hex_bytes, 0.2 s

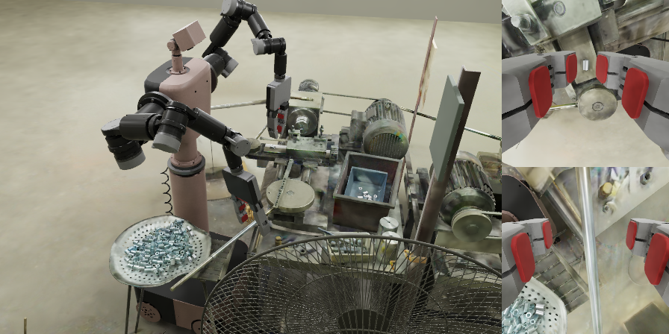R 14 1188 1337, 23 97 2, 65 -14 -75, 106. L 116 1062 1812, -1 100 -1, -57 -1 -82, 33. Camera 1318, 0 56 83, 100 0 0

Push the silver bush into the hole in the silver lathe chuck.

80080080080080080000180C80286C8148007F9B87
